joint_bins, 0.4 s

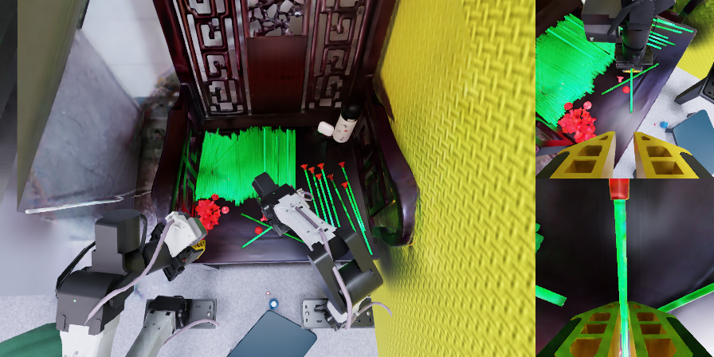R joints 32 105 65 -50 2 88, 268 -66 18, 0 -2 -100, -83 -55 1, 4. L joints -6 52 71 -77 33 39, 172 121 281, 39 -58 -71, -82 -58 2, 13. Camera 75 -45 906, 36 1 -93, -1 -100 -2

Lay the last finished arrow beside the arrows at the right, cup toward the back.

128 122 139 109 128 128 0 128 128 128 128 128 128 34
